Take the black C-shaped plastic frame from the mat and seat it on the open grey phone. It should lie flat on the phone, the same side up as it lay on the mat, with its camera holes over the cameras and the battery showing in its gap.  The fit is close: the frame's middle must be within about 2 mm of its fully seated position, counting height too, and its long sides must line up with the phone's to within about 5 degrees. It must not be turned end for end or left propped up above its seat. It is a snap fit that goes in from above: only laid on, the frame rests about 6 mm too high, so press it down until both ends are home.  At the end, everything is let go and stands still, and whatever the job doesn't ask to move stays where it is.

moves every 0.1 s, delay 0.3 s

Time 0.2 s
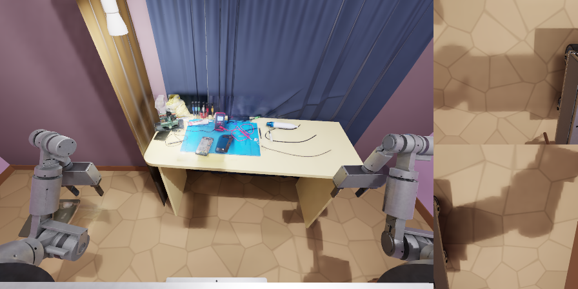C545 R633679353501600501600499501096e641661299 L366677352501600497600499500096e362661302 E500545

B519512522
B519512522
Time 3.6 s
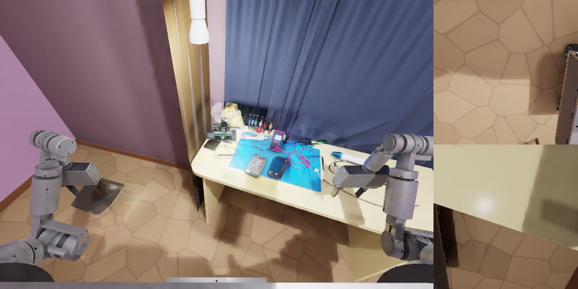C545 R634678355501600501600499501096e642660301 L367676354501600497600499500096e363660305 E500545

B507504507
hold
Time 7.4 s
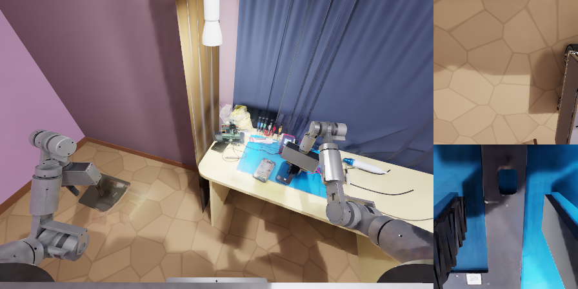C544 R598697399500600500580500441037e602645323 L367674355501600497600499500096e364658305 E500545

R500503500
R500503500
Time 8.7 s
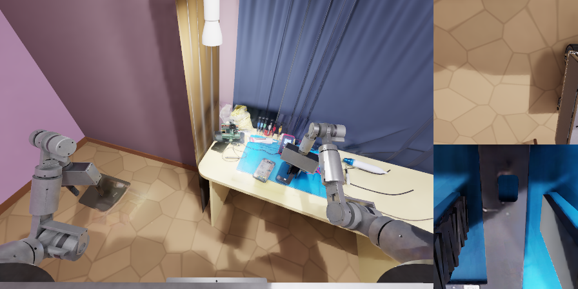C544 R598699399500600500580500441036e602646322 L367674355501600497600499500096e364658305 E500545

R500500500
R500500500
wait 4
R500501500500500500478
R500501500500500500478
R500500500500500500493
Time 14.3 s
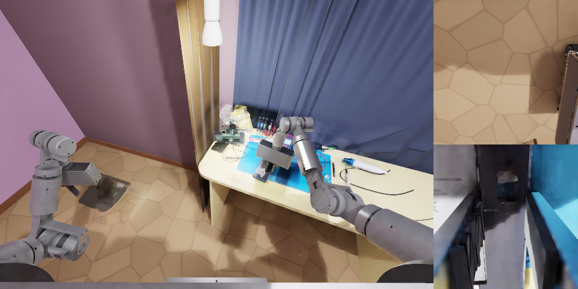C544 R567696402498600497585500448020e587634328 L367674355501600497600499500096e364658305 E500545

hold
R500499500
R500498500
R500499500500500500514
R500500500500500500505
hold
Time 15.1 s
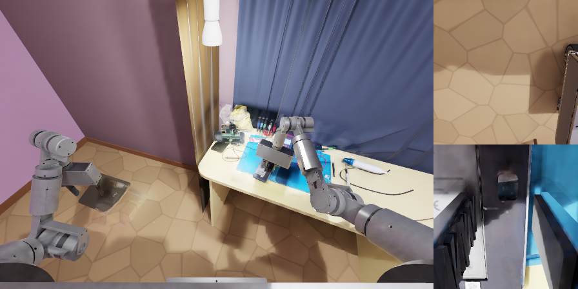C544 R567696402498600497585500448027e587634328 L367674355501600497600499500096e364658305 E500545

hold
hold
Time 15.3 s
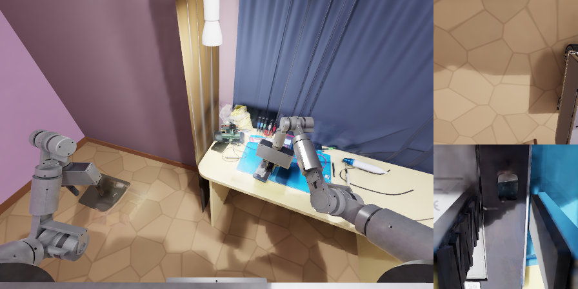C544 R567696402498600497585500448025e587634328 L367674355501600497600499500096e364658305 E500545

R501488501502500499523
R502475503503500498523
R507464513502500498540
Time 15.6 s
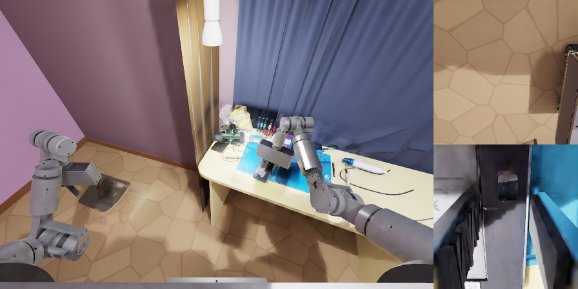C544 R567696402498600497585500448025e587634328 L367674355501600497600499500096e364658305 E500545

R513456524501500499538
R517455530501500500524
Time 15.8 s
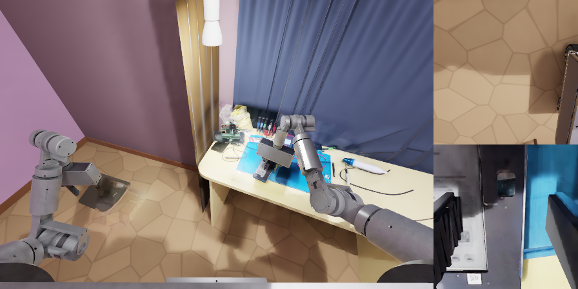C544 R568692402499600499585500448045e586634328 L367674355501600497600499500096e364658305 E500545

R519456532500500500511
R512474519
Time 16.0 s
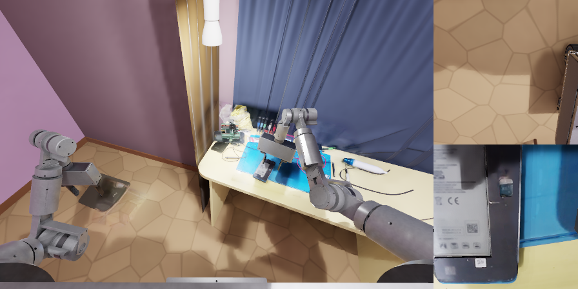C544 R570684406500600500585499448078e586630331 L367674355501600497600499500096e364658305 E500545

R504492506
R500500500
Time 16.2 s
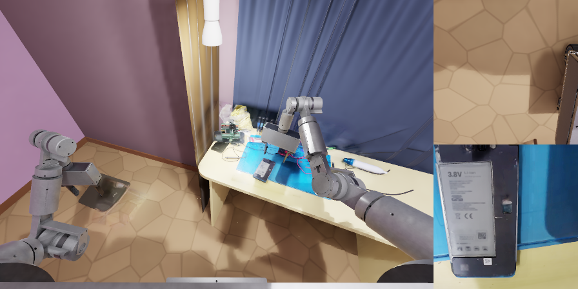C544 R573675412500600500585499448094e588623337 L367674355501600497600499500096e364658305 E500545

hold
hold
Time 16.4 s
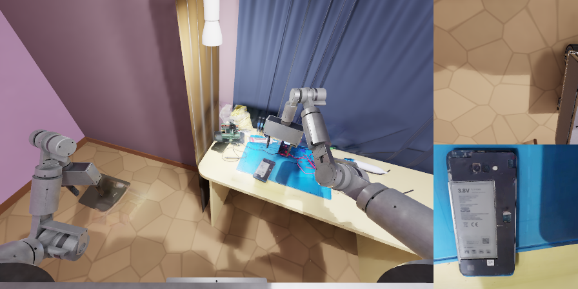C544 R575670415501600500585499448095e590618341 L367674355501600497600499500096e364658305 E500545

hold
hold
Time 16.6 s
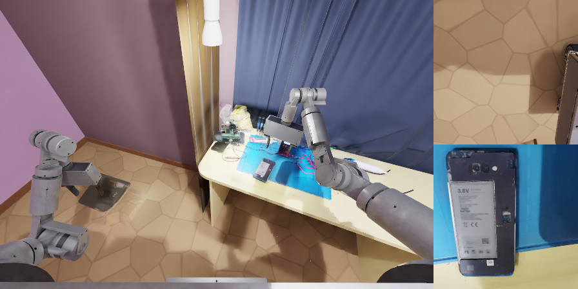C544 R575670415501600500585499448095e590618341 L367674355501600497600499500096e364658305 E500545

hold
hold
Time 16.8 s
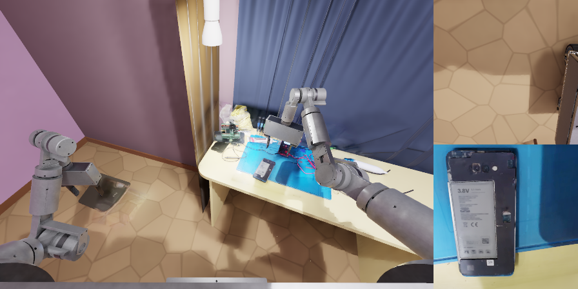C544 R575670415501600500585499448095e590618341 L367674355501600497600499500096e364658305 E500545

hold
hold
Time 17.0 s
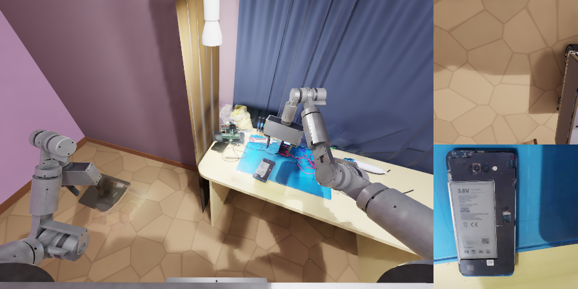C544 R575670415501600500585499448095e590618341 L367674355501600497600499500096e364658305 E500545

hold
hold
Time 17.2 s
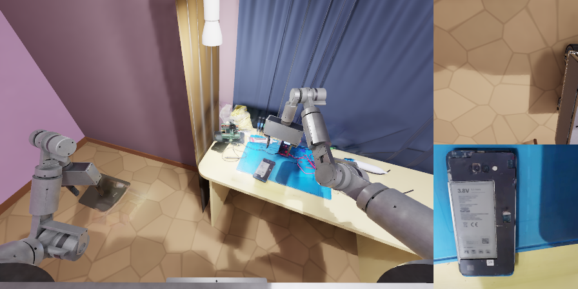C544 R575670415501600500585499448095e590618341 L367674355501600497600499500096e364658305 E500545

hold
hold
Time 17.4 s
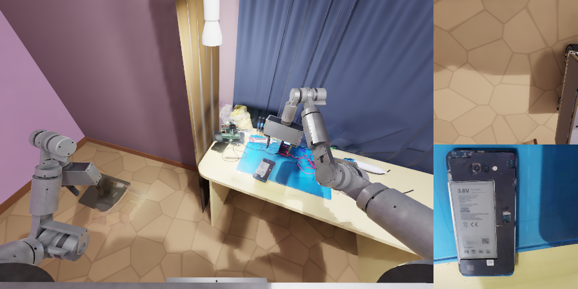C544 R575670415501600500585499448095e590618341 L367674355501600497600499500096e364658305 E500545

done
